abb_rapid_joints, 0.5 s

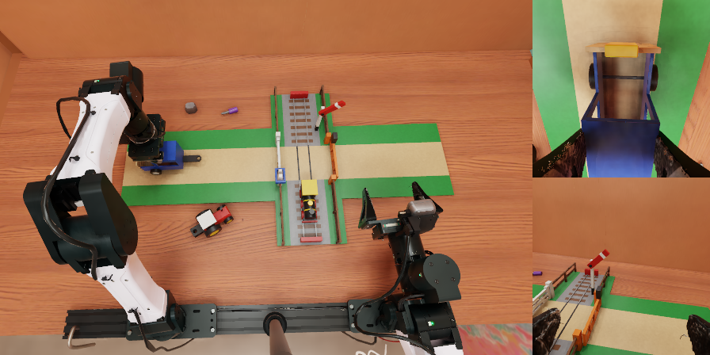R joints 7 2 0 -2 1 -2, 245 -226 183, 99 9 -5, 9 -99 5, 96. L joints 6 117 96 -68 0 -85, 393 294 94, 3 0 -100, 100 3 3, 52. Camera 61 35 795, 34 -1 -94, -3 -100 0
T_ROB_R: MoveAbsJ [6.6,1.6,0.3,-1.7,0.6,-2.4], vmax, fine, tool0;
T_ROB_R: g_MoveTo 96.1;
T_ROB_L: MoveAbsJ [6.3,116.5,96.4,-68.2,0.1,-85.0], vmax, fine, tool0;
T_ROB_L: g_MoveTo 52.0;

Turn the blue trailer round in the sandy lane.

T_ROB_L: MoveAbsJ [5.8,116.7,94.5,-68.1,-0.5,-84.8], vmax, fine, tool0;
T_ROB_L: g_MoveTo 42.0;
